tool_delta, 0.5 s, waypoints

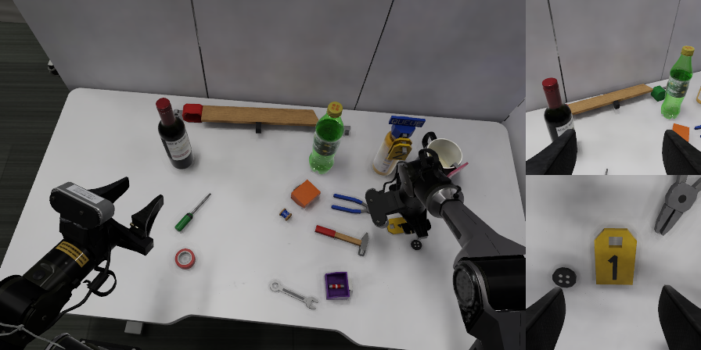R 315 864 344, 18 98 3, -16 -1 99, 62. L -192 595 272, 44 33 83, 88 -1 -47, 60. Camera 938, 0 89 46, 100 0 0

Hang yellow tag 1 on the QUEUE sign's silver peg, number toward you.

R502502510501502502501 L500500500500500500501
